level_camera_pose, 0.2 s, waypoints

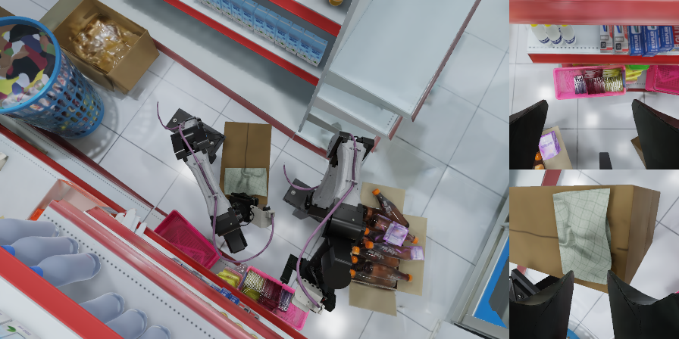R -33 1104 128, 48 79 39, -4 47 -88, 34. L 119 873 -139, -44 53 -73, -85 2 53, 87. Camera 1619, 0 98 21, 100 0 0
R492776282548579539496547412034 L530718215456553427415502553087

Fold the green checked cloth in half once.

R492774284546580538494546411035
